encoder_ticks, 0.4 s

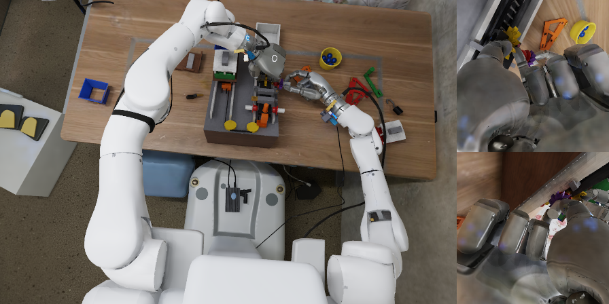R joints -54 -36 -11 -88 16 3 33, 550 -122 126, -7 95 -29, -91 6 41, 14, tips -57 -149 233, -55 -171 234, -29 -143 139, -8 -144 134, 11 -149 126. L joints -31 12 102 -40 64 -61 33, 553 -50 144, 23 0 -97, 8 -100 2, 4, tips -57 160 215, -58 173 218, -33 153 124, -12 156 120, 8 161 112. Camera 107 43 1037, 20 2 -98, 8 -100 0
1432,1643,1919,1046,2235,2081,2419,14,-57,-149,233,-55,-171,234,-29,-143,139,-8,-144,134,11,-149,126,1698,2180,3204,1590,2780,1356,2427,4,-57,160,215,-58,173,218,-33,153,124,-12,156,120,8,161,112

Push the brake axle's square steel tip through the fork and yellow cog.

1432,1653,1915,1064,2221,2119,2408,0,-57,-149,233,-55,-171,234,-29,-143,139,-8,-144,134,11,-149,126,1698,2180,3205,1589,2780,1356,2427,0,-58,159,216,-58,173,218,-33,153,124,-12,156,120,8,161,112
